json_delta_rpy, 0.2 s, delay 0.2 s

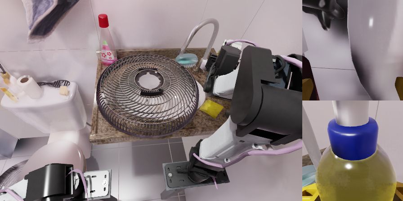R 382 -373 150, 81 -53 -24, -54 -84 1, 53. L -70 454 -451, -14 8 -99, 99 -1 -14, 94. Camera -87 0 553, 58 -11 -81, -11 -99 6

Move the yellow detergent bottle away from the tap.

{"right": {"position": {"x": -0.4, "y": -0.8, "z": 4.7}, "rotation": {"roll": 0.0, "pitch": -0.2, "yaw": 0.0}, "grip": 0.14}, "left": {"position": {"x": -0.4, "y": -0.3, "z": -8.4}, "rotation": {"roll": -0.5, "pitch": 0.3, "yaw": 0.4}}}
